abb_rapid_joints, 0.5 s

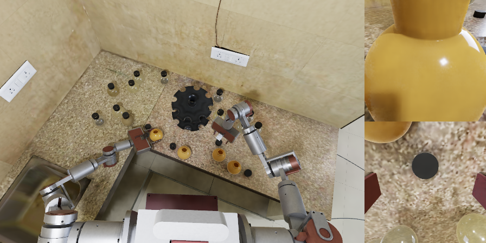R joints 153 -82 -129 -64 41 112 -108, 532 -212 93, 0 0 -100, 64 77 0, 83. L joints -104 -58 148 -80 32 -17 -58, 550 182 48, 47 -82 -31, -87 -50 1, 79. Camera 39 29 1300, 44 0 -90, 3 -100 2
T_ROB_R: MoveAbsJ [152.7,-81.9,-128.6,-63.6,40.9,112.4,-108.1], vmax, fine, tool0;
T_ROB_R: g_MoveTo 83.5;
T_ROB_L: MoveAbsJ [-104.0,-57.9,148.5,-80.3,31.6,-17.1,-58.2], vmax, fine, tool0;
T_ROB_L: g_MoveTo 79.5;

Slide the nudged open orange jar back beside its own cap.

T_ROB_R: g_MoveTo 83.7;
T_ROB_L: MoveAbsJ [-103.4,-58.7,146.3,-79.3,35.1,-18.8,-61.0], vmax, fine, tool0;
T_ROB_L: g_MoveTo 74.8;
